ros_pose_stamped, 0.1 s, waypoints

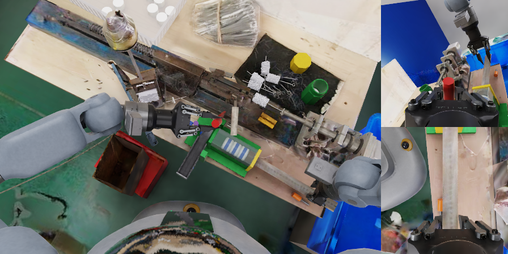R 208 -356 78, 0 -1 -100, 89 -46 0, 30. L 359 -62 226, 8 -96 -27, -86 7 -51, 25. Camera 116 -6 1044, 27 2 -96, 7 -100 0
right_pose: {position: {x: 0.2077, y: -0.3556, z: 0.0776}, orientation: {x: 0.855, y: 0.518, z: -0.003, w: 0.003}}
right_gripper: {position: 0.0296}
left_pose: {position: {x: 0.3586, y: -0.0618, z: 0.2258}, orientation: {x: 0.417, y: -0.681, z: 0.538, w: 0.272}}
left_gripper: {position: 0.0254}

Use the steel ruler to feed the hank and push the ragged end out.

right_pose: {position: {x: 0.2210, y: -0.3296, z: 0.0776}, orientation: {x: 0.853, y: 0.522, z: -0.003, w: 0.001}}
right_gripper: {position: 0.0146}
left_pose: {position: {x: 0.3589, y: -0.0619, z: 0.2263}, orientation: {x: 0.415, y: -0.683, z: 0.536, w: 0.272}}
left_gripper: {position: 0.0248}
